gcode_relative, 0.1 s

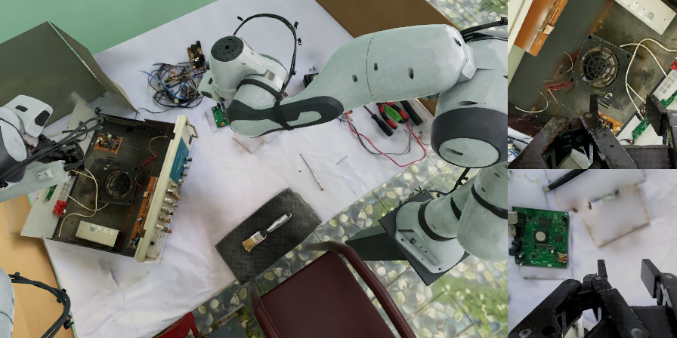R 557 -45 131, -1 0 -100, -99 15 1, 39. L 594 392 291, -1 0 -100, 18 98 0, 49. Camera 177 127 972, 26 -16 -95, -53 -85 0

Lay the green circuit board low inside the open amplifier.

T1 G91 G1 X27.2 Y-6.4 Z1.8 A0.0 B0.2 C-1.2 S39.6
T2 G91 G1 X0.0 Y0.0 Z0.0 A0.0 B0.0 C0.0 S49.7
